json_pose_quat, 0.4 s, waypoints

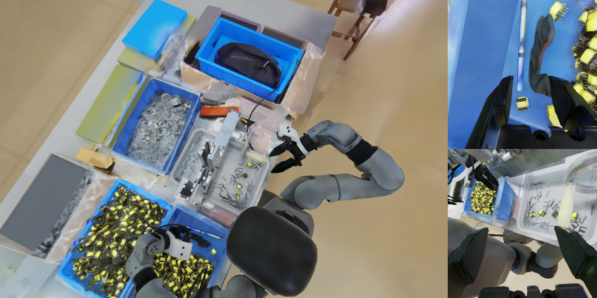R 81 -201 209, 46 70 -56, 26 -70 -66, 77. L 207 145 60, -43 -27 -86, -26 95 -17, 40. Camera 146 -6 853, 13 -23 -96, -86 -50 0
{"right": {"position": [0.081, -0.201, 0.209], "rotation": [0.385, -0.881, -0.030, -0.272], "gripper": 0.077}, "left": {"position": [0.207, 0.145, 0.060], "rotation": [0.239, 0.107, -0.958, 0.116], "gripper": 0.040}}

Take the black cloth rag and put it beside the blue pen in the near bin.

{"right": {"rotation": [0.386, -0.881, -0.030, -0.272], "gripper": 0.078}, "left": {"position": [0.213, 0.151, 0.085], "rotation": [0.220, 0.114, -0.961, 0.122]}}
